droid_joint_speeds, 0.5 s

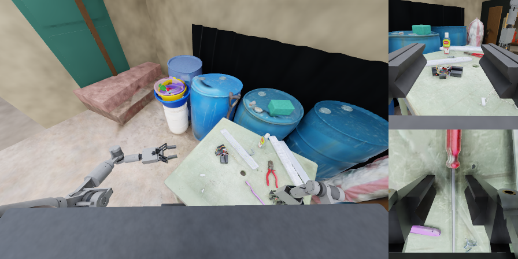R joints 72 -97 -55 -96 12 78 27, 265 -516 16, 3 -3 -100, -72 -70 0, 32. L joints 66 96 -111 -43 -90 79 116, 516 122 221, 16 -99 1, -99 -16 0, 57. Torso joints 68. Base. Camera 107 0 937, 64 0 -77, -1 -100 -1

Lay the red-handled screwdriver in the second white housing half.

[0.00, 0.00, 0.00, 0.00, 0.02, 0.00, 0.00, 1.00, 0.00, 0.00, 0.00, 0.00, 0.00, 0.00, 0.00, 0.21, 0.000, 0.000, 0.000, 0.000]
